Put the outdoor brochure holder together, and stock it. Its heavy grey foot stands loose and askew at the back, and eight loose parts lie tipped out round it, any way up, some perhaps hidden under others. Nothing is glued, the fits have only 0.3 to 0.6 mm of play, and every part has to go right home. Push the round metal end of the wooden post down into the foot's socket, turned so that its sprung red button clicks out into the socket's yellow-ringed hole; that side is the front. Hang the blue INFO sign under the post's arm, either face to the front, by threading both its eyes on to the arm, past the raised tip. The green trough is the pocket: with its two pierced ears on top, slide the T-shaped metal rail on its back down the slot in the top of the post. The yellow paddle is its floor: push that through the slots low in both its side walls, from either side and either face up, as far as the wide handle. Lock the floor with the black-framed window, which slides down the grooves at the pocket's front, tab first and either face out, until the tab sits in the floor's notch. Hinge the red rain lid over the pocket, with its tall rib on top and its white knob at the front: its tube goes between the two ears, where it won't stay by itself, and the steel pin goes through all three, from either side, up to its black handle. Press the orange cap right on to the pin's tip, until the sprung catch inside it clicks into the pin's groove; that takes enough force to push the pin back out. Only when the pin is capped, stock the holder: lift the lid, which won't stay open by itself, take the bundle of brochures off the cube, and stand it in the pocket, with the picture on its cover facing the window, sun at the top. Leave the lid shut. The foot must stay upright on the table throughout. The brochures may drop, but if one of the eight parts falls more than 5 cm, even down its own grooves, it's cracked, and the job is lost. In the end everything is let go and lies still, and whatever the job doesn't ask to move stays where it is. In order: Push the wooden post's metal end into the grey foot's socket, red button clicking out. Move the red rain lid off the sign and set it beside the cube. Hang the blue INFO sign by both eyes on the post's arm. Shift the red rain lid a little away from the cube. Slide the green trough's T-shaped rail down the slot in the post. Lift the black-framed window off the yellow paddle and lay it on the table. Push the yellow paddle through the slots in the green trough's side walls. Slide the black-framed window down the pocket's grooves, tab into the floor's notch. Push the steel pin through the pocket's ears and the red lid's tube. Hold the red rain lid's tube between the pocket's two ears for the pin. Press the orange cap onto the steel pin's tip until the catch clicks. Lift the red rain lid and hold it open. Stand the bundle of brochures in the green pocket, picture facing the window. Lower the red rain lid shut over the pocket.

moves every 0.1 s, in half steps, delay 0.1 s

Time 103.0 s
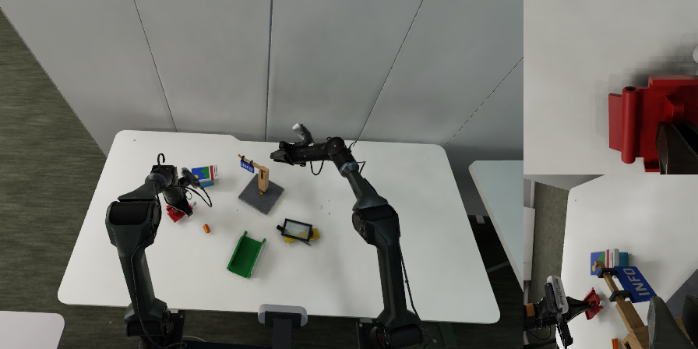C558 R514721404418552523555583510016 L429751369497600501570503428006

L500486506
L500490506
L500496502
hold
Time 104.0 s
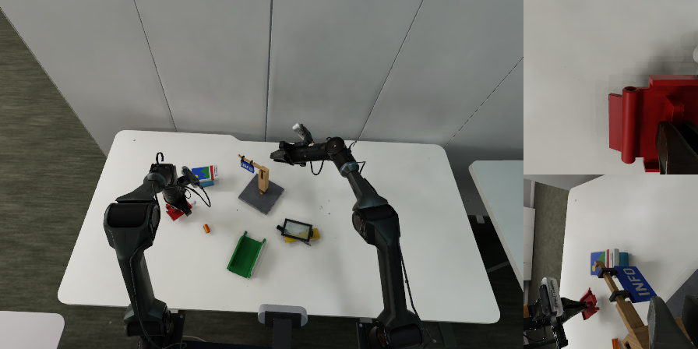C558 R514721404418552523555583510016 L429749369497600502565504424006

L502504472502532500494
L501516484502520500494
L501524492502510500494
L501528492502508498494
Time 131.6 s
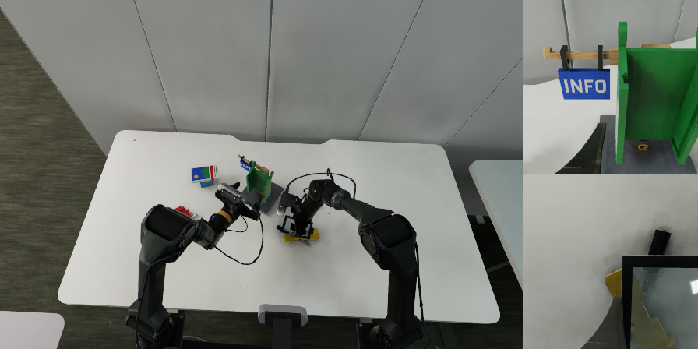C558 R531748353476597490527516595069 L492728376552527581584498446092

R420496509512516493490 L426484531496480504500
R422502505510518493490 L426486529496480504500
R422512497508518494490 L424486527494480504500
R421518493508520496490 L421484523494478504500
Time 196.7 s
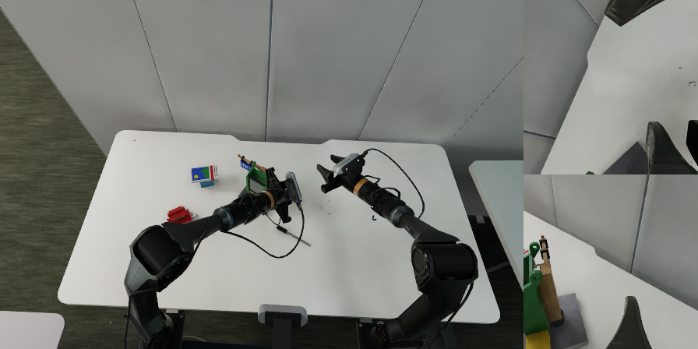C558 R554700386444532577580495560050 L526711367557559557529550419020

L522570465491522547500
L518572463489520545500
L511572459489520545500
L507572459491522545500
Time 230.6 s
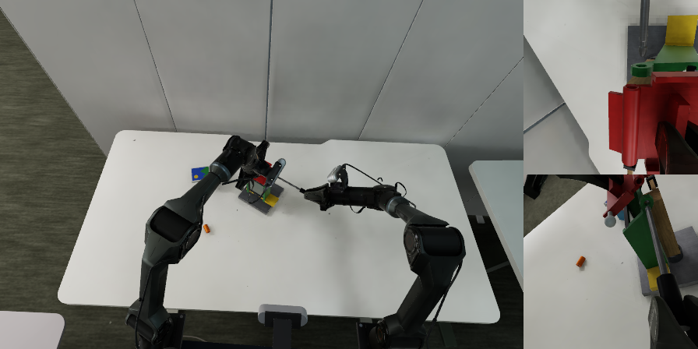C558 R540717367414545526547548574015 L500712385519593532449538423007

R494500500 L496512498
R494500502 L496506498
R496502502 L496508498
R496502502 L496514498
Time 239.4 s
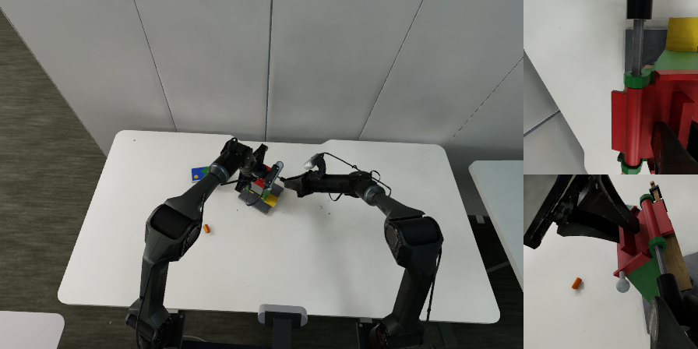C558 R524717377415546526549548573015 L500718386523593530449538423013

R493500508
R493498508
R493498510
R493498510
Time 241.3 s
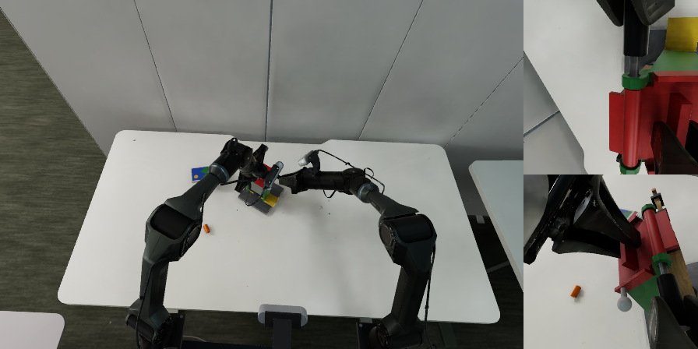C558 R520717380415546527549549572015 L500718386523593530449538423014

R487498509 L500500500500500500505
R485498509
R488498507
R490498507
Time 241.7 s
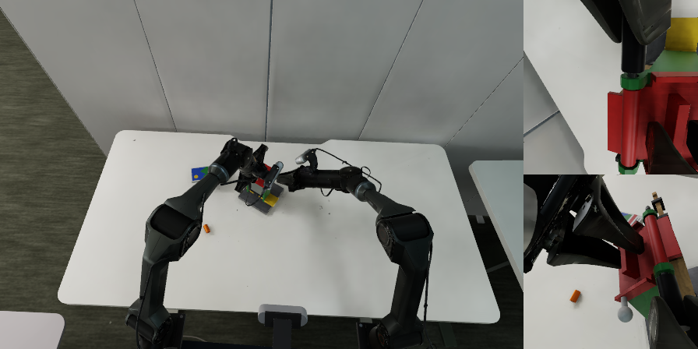C558 R518717381415546527549549572015 L500718386523593530449538423021

R494500504 L498484494
L493472490
L491466489
L491466489
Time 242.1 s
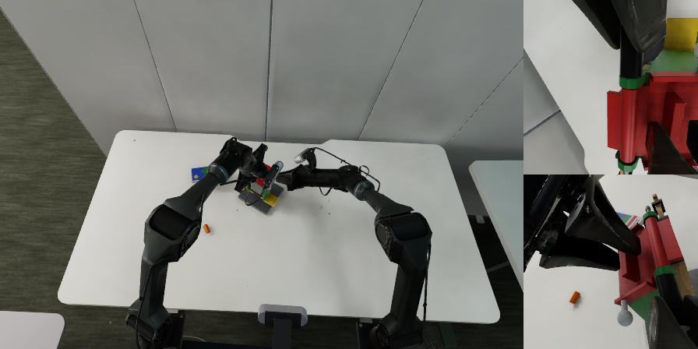C558 R517717382415546527550549572015 L499716385523593530449538423021

L493472490
L494474492
L494474492
L496474494
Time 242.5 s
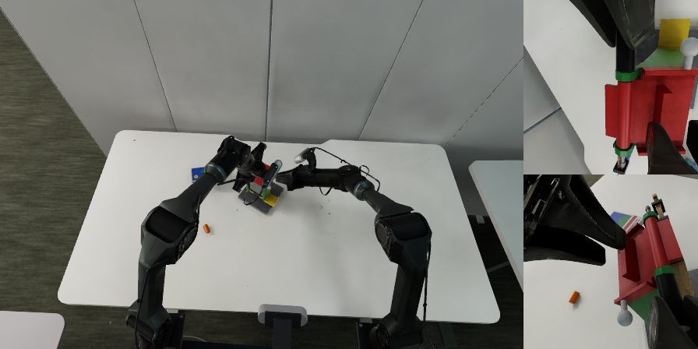C558 R518717382416546527549549572015 L498713383522593530449537423021

L496474494
L496478496
L496482498
L498486500
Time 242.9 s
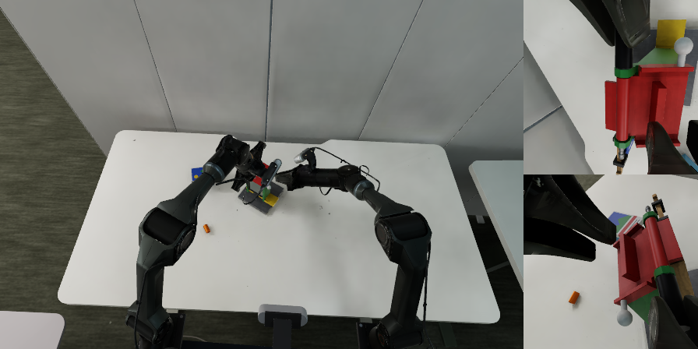C558 R517717382416546527549548572015 L498710382522593530449537423021

L498490500
L498490500
L500490500
L500492500
L500494500
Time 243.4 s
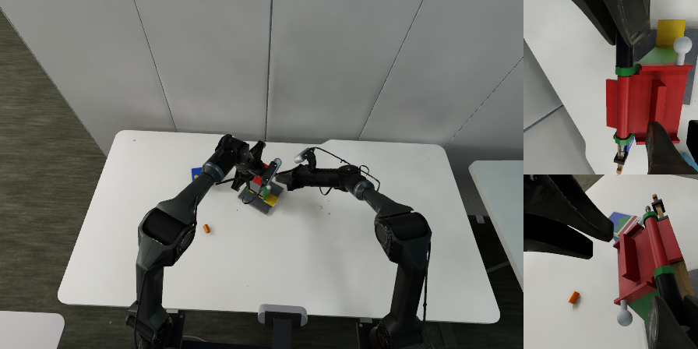C558 R517717382416546527549548572015 L498709382523593530449537423021

hold
hold
hold
hold
L484514497500500506517
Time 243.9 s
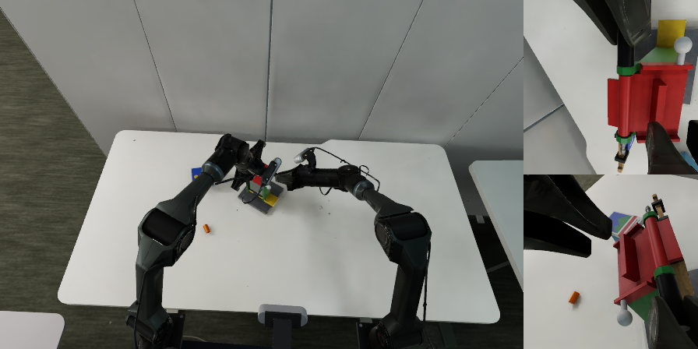C558 R517717382416546527549548572015 L498709382523593530449538423021

L468526494501502512517
L449544485501506520508
L439556480504510524500
L441556480504512524500
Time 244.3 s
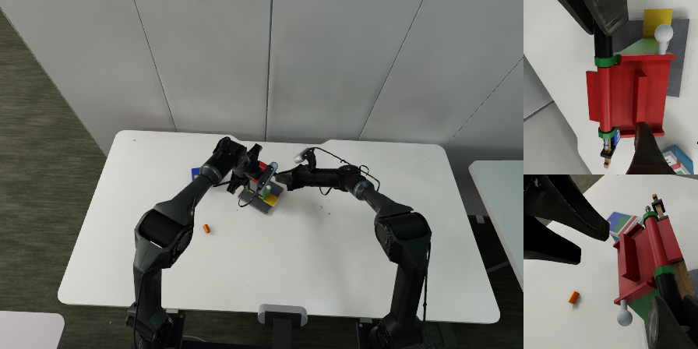C558 R517717382416546527549548572015 L492712380517594529446534423037

L442556476504514524500
L442558474502516524500
L446558471501518522500
L444558469501520522500
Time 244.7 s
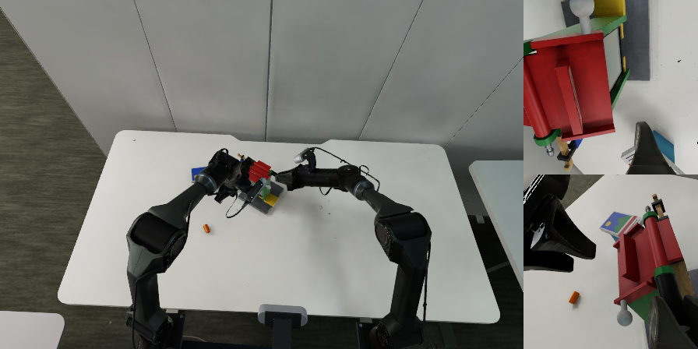C558 R517717382416546527549548572015 L483721375507596529437526427037

L444558467499520522500
L446556467499520522500
L446556465499520520500
L445556461497522520500
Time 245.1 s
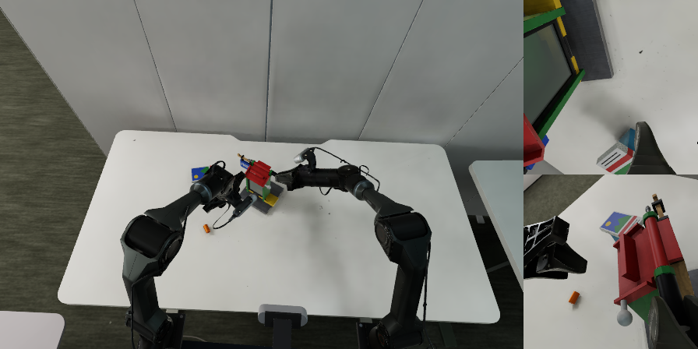C558 R517717382416546527549548572015 L474730369499596527428518433037

L445552461497520518500
L449550457495520518500
L453544459495520514500
L462538462497520512500
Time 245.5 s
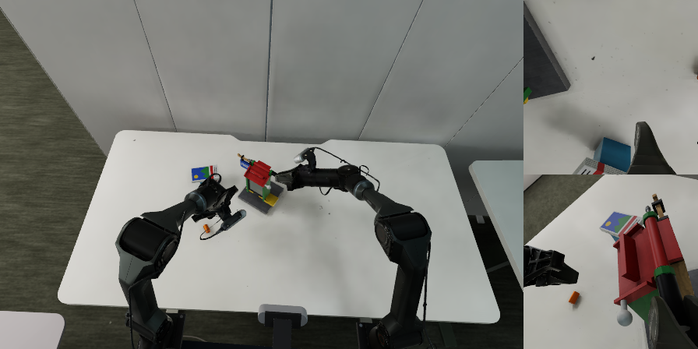C558 R517717382416546527549548572015 L465738362492596525421509439037

L468532468497518510500
L477524477499514508500
L481522481496512506500
L483518481496510506500
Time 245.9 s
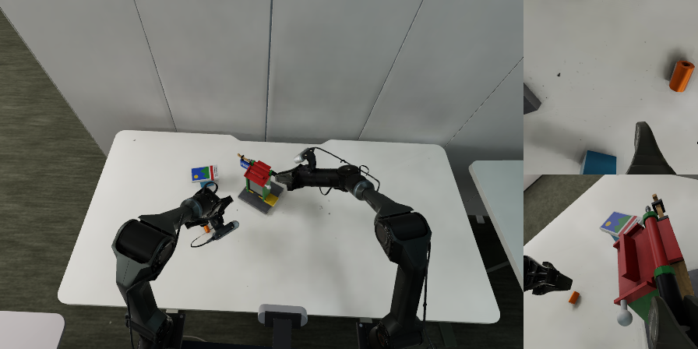C558 R517717382416546527549548572015 L460742357489596524417504445037

L485518481496510504500
L487516481498508504500
L487516483498508504500
L487516485498508504500
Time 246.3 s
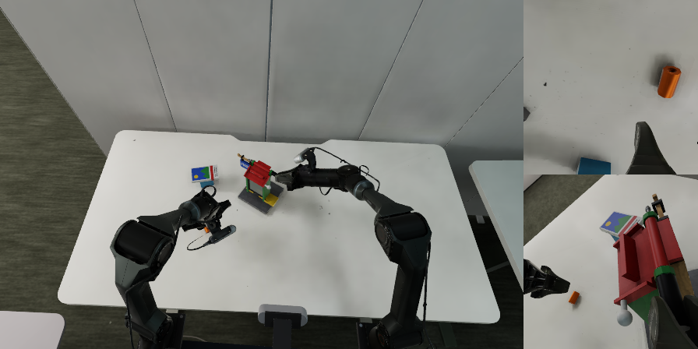C558 R517717382416546527549548572015 L458743355488596524415502447037

L489514487496508504500
L489514487496508504500
L491512489498506502500
L493510490498506502500
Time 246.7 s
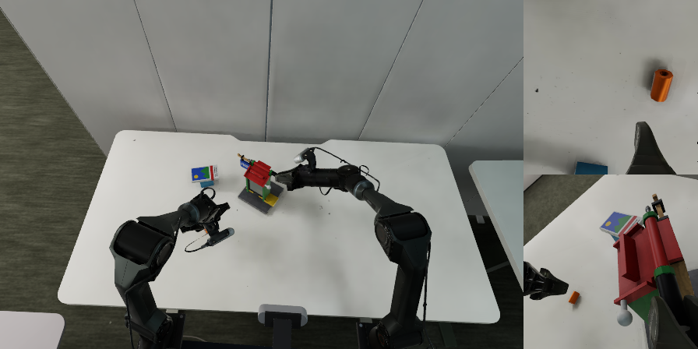C558 R517717382416546527549548572015 L457744354487596523414501449037

L496508492
L498506494
L498508494
L497508492
L498506494
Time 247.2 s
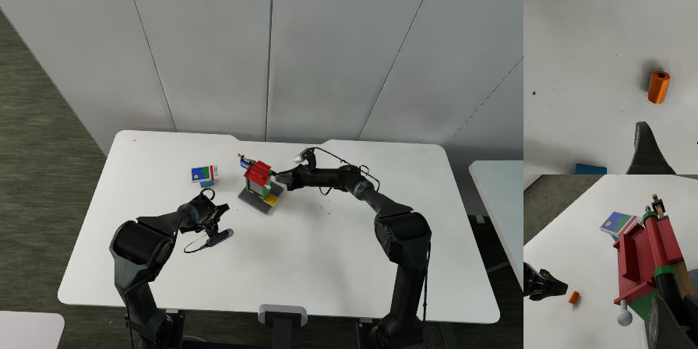C558 R517717382416546527549548572015 L457745353487596523414501450037

L498504496
hold
hold
hold
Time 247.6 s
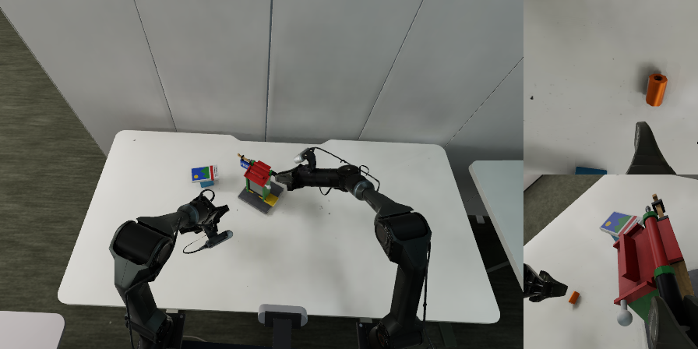C558 R517717382416546527549548572015 L457745353487596523413500451037

L496530506
L493558514
L493558512
L493556512
L493554512
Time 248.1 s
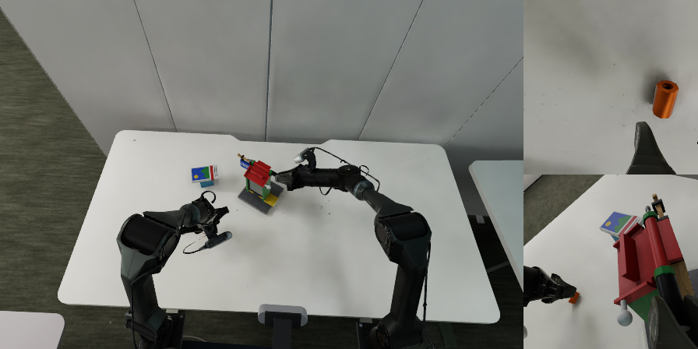C558 R517717382416546527549548572015 L456752355487596524412500453037

L495550510
L497542510
L499526508
L498514506
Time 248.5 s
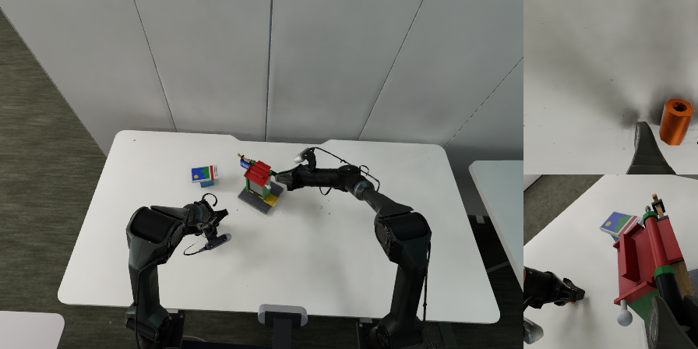C558 R517717382416546527549548572015 L455759356487596523412500453037

L500506506
L500506504
L500506504500498498462
L500506504500498498462
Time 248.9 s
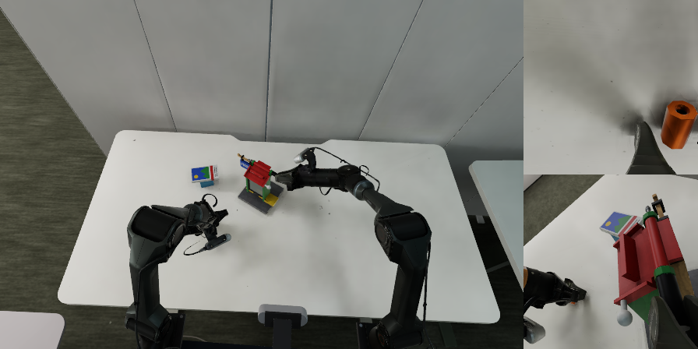C558 R517717382416546527549548572015 L455760356488596524412500453030

L498506500498498500478
L498506498498498500484
L498506496498500502484
L500504496498500500484
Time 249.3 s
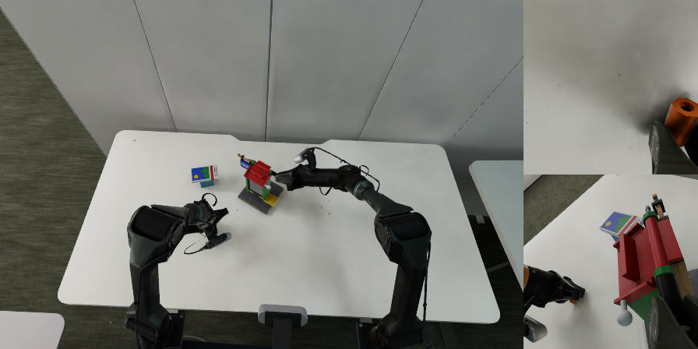C558 R517717382416546527549548572015 L455760357489596525412502452016

L500472494
L501442492
L500446494
L502458500
L502476504
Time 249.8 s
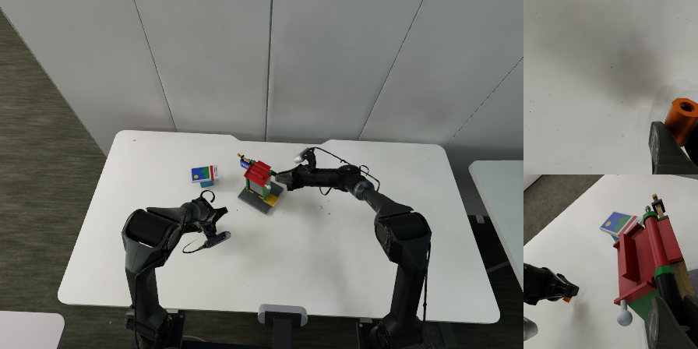C558 R517717382416546527549548572015 L455755356488597522412500452016

L502482504
L502482506
L504482506
L502486504
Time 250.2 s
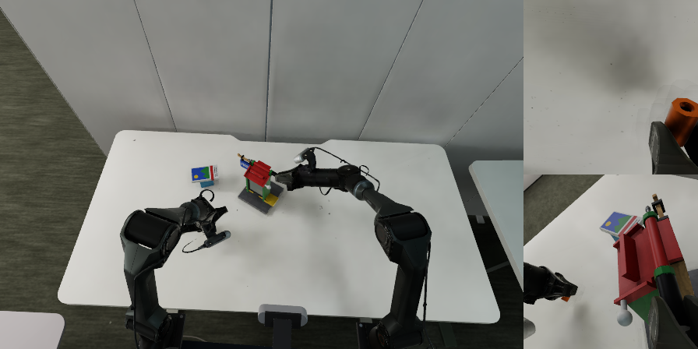C558 R517717382416546527549548572015 L455754356488597522412500452016

L502492502
hold
hold
hold
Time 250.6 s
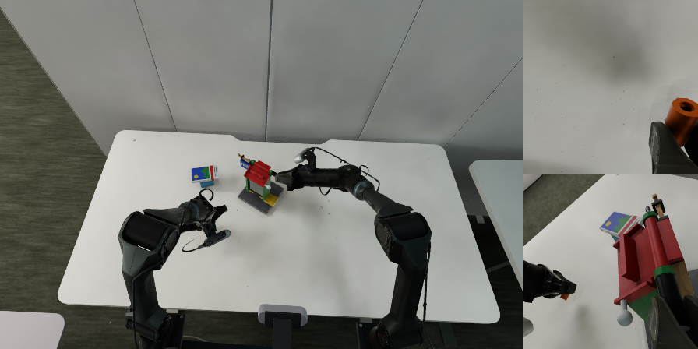C558 R517717382416546527549548572015 L455753356488597523412501452016

hold
L509490521504494498490
L519480541508488496490
L528468558511482491490
L530466562511480487490
L532470562509478487490
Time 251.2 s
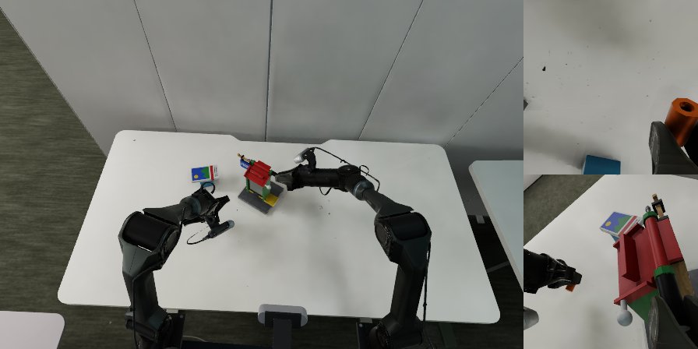C558 R517717382416546527549548572015 L458747364490595529415507447016

L521486541503484492490
L525474554507480488490
L533458574511476485490
L540440594517470479490
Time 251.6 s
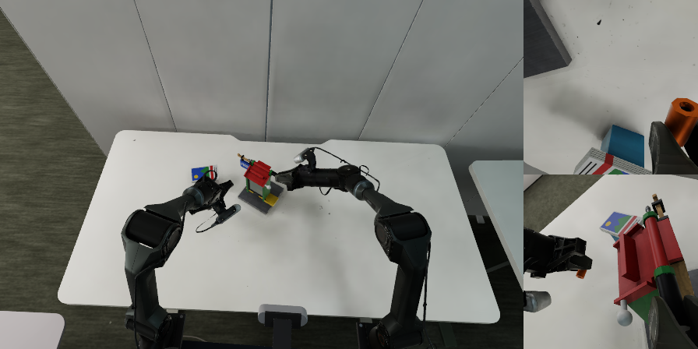C558 R517717382416546527549548572015 L462741375493594534422516440016

L538432600519470477490
L542432596516472475490
L544432593514472473490
L556438589514474471490
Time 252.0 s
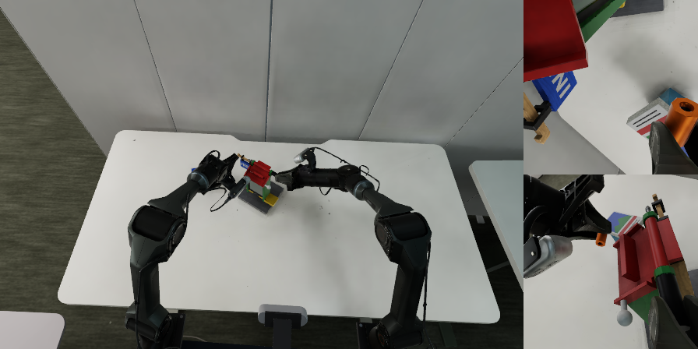C558 R517717382416546527549548572015 L470727392499590544435533432016

L566444586512478467490
L556468559508484475490
L542490529503490484490
L531506510499494490490
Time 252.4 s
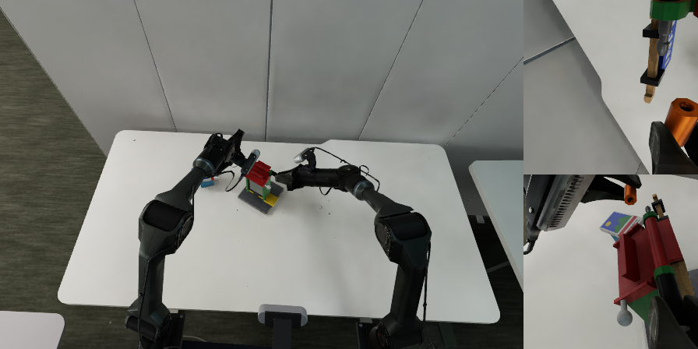C558 R517717382416546527549548572015 L478717405507585552448548429016

L522510507497496492490
L521508509499496492490
L516506507500496494490
L514510503
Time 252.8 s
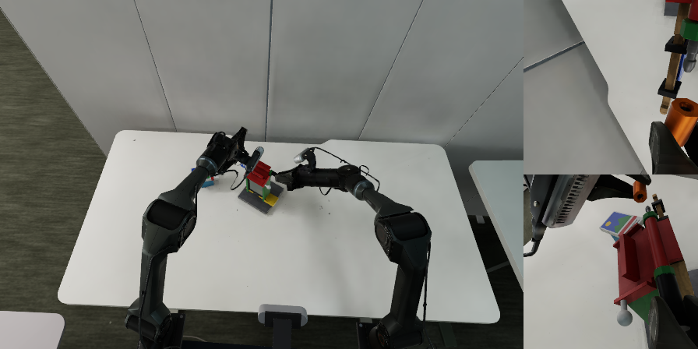C558 R517717382416546527549548572015 L482716407509585552451549428016

L512512497
L512512495
L512512495
L510512497
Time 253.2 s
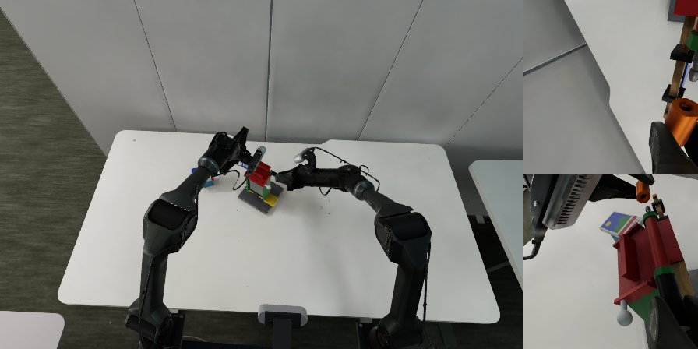C558 R517717382416546527549548572015 L483716406510585552453550428016

L506512500
L502512500
L502512500
L502512500
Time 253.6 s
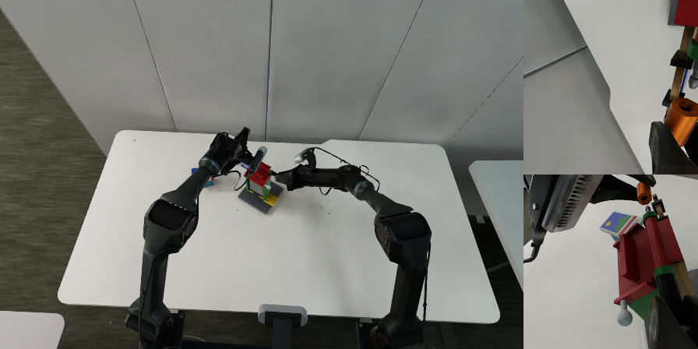C558 R517717382416546527549548572015 L484716406510585552453550427016

L502510500
L502508502
L500506502
hold
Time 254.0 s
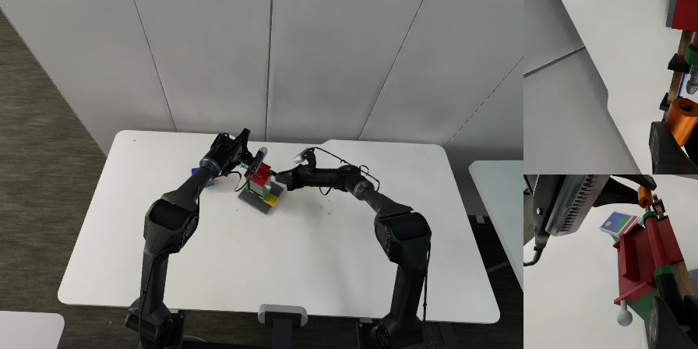C558 R517717382416546527549548572015 L484717406510585551453550427016

hold
hold
hold
L502498498500498504490
L504496496502496506490
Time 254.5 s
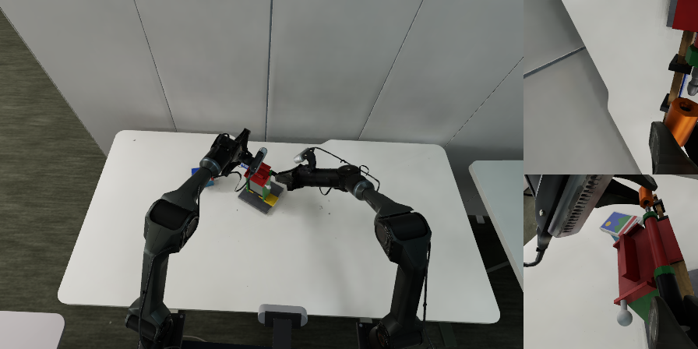C558 R517717382416546527549548572015 L484718406510585552453550427016

L504494494503494508490
L503494492503494508490
L499494492502494506490
L498496494
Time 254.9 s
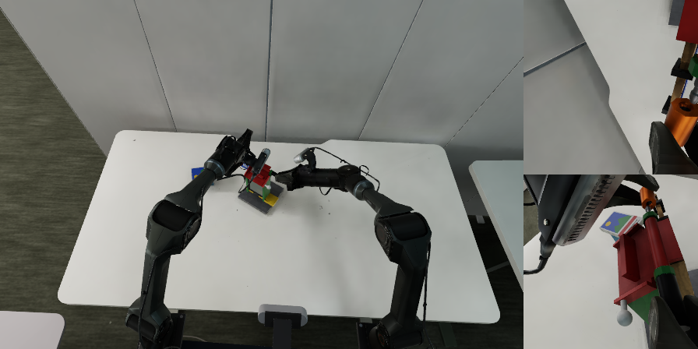C558 R517717382416546527549548572015 L485717405506584554453550427016

L498496494
L500494494
L502494494
L504494494
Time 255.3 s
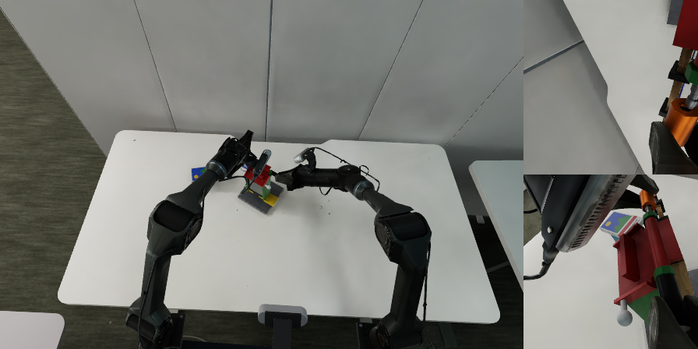C558 R517717382416546527549548572015 L486718405504584554454550427016

L504492494
L503492492
L505494492
L507494490
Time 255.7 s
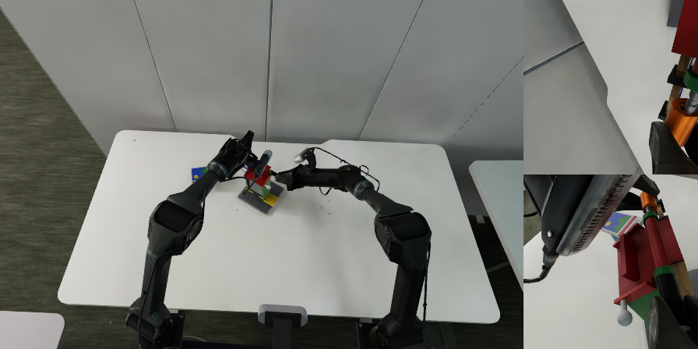C558 R517717382416546527549548572015 L486718405504584554454550427016

L507492490
L507492492
L509492491
L509490491
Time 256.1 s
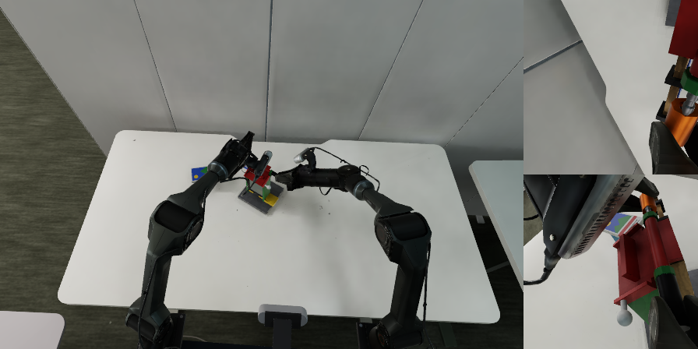C558 R517717382416546527549548572015 L486718404503584554454549426016

L509490491
L508490494
L508492494
L508494494
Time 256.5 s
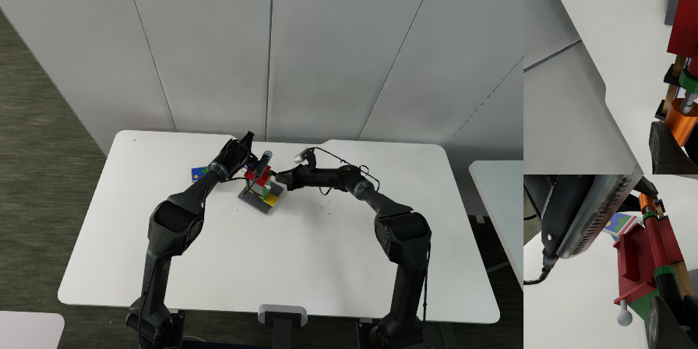C558 R517717382416546527549548572015 L486718404502584554454549426016

L508496496
L508496497
L508498497
L508498497
L508498497
L508498497
L500498504
L493496510
L487496513
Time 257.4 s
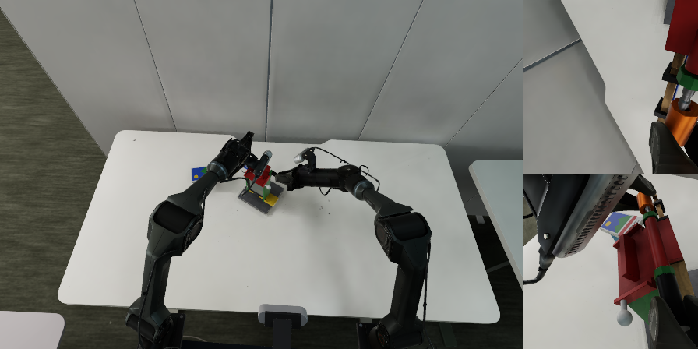C558 R517717382416546527549548572015 L486718404502584554454549426016

L483496517
L483498515
L475500518
L463500522
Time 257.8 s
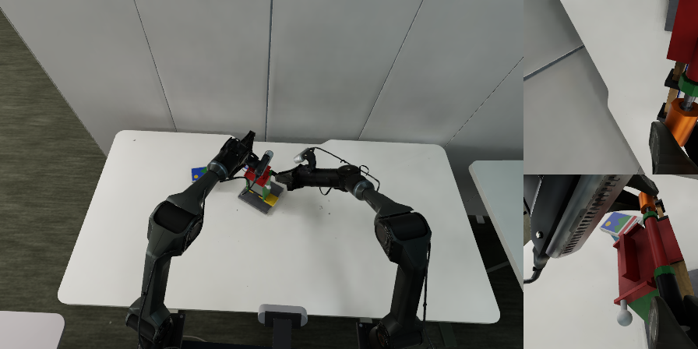C558 R517717382416546527549548572015 L487717403505584553453549427016

L467500518
L473500516
L473500516502494502490
L473500516502494502490
